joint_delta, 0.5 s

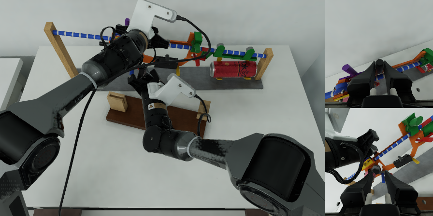R joints 56 118 -69 62 -55 9, 414 47 181, 98 18 -12, 2 -66 -75, 29. L joints -32 115 -97 44 24 -43, 533 46 220, 85 -16 -50, -28 -95 -17, 18. Camera -4 -7 705, 50 2 -87, 1 -100 -1

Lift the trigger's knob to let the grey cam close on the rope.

R508632415456502628501 L500500500500500500482
